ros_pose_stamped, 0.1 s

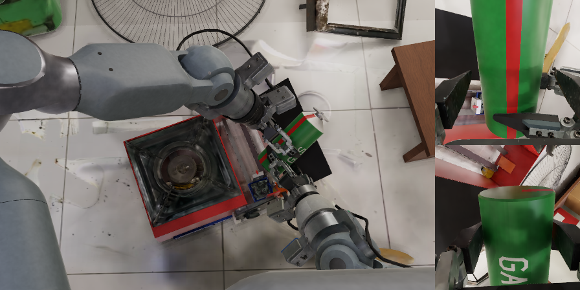R 382 -75 211, 81 27 -53, 21 70 68, 64. L 399 -93 242, -16 -58 -80, -82 -37 43, 82. Camera 105 62 1183, 30 -1 -96, -2 -100 0
right_pose: {position: {x: 0.3816, y: -0.0751, z: 0.2106}, orientation: {x: 0.263, y: 0.834, z: 0.285, w: 0.394}}
right_gripper: {position: 0.0639}
left_pose: {position: {x: 0.3986, y: -0.0935, z: 0.2417}, orientation: {x: 0.824, y: -0.470, z: 0.078, w: 0.307}}
left_gripper: {position: 0.0821}

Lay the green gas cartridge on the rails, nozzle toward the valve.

right_pose: {position: {x: 0.3814, y: -0.0751, z: 0.2104}, orientation: {x: 0.263, y: 0.833, z: 0.285, w: 0.394}}
right_gripper: {position: 0.0226}
left_pose: {position: {x: 0.3984, y: -0.0954, z: 0.2345}, orientation: {x: 0.824, y: -0.472, z: 0.078, w: 0.303}}
left_gripper: {position: 0.0817}
